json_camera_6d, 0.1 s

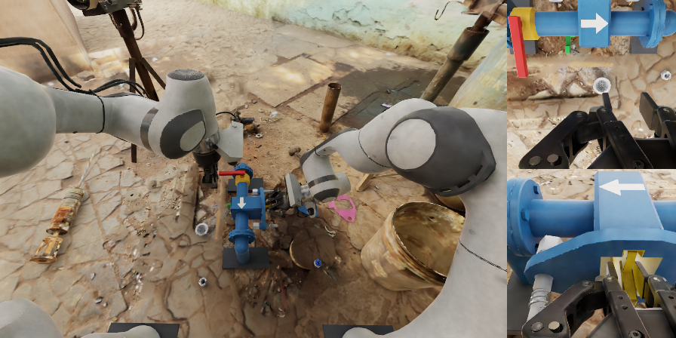R 46 165 830, -86 35 37, -3 -77 64, 23. L -127 40 631, 0 64 76, 2 76 -64, 35. Camera 919, -1 -64 -76
{"right": {"position": [0.046, 0.165, 0.830], "rotation": [-0.507, -0.536, -0.675, -0.034, -0.770, 0.637], "gripper": 0.023}, "left": {"position": [-0.127, 0.040, 0.631], "rotation": [1.000, -0.020, 0.014, 0.024, 0.765, -0.644], "gripper": 0.035}}

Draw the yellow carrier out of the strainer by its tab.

{"right": {"position": [0.043, 0.168, 0.835], "rotation": [-0.505, -0.541, -0.672, -0.031, -0.767, 0.641], "gripper": 0.021}, "left": {"position": [-0.127, 0.040, 0.631], "rotation": [1.000, -0.020, 0.014, 0.024, 0.765, -0.644], "gripper": 0.036}}
